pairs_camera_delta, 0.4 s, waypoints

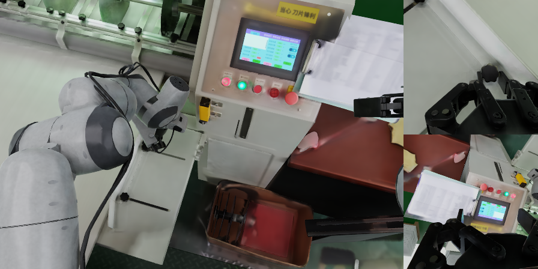R 306 -49 513, -2 -7 100, -100 6 -2, 88. L -209 41 1163, -42 57 71, -53 -79 33, 32. Camera 1098, 0 -41 -91

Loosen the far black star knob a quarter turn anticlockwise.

L: position x=+0 y=+0 z=+0 rotation rx=-1.1 ry=+0.5 rz=-1.5 grip=-32
